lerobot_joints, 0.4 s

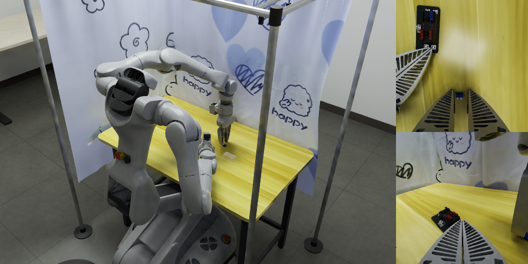R joints -89 -24 -25 -118 15 -21 10, 466 68 19, 68 65 -34, 66 -74 -10, 0. L joints -28 -4 127 -60 121 -45 50, 536 -22 26, 0 0 -100, 100 -4 0, 30. Camera -849 -995 1239, 63 53 -56, 64 -77 0
{"right_j1.pos": -88.7, "right_j2.pos": -24.5, "right_j3.pos": -25.3, "right_j4.pos": -118.2, "right_j5.pos": 14.6, "right_j6.pos": -20.9, "right_j7.pos": 9.9, "right_grip.pos": 0, "left_j1.pos": -28.3, "left_j2.pos": -3.8, "left_j3.pos": 127.4, "left_j4.pos": -60.5, "left_j5.pos": 120.6, "left_j6.pos": -44.5, "left_j7.pos": 49.8, "left_grip.pos": 25}

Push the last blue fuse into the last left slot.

{"right_j1.pos": -88.7, "right_j2.pos": -24.5, "right_j3.pos": -25.3, "right_j4.pos": -118.2, "right_j5.pos": 14.6, "right_j6.pos": -20.9, "right_j7.pos": 9.9, "right_grip.pos": 0, "left_j1.pos": -28.5, "left_j2.pos": -3.9, "left_j3.pos": 127.9, "left_j4.pos": -60.6, "left_j5.pos": 119.8, "left_j6.pos": -44.3, "left_j7.pos": 49.5, "left_grip.pos": 26}
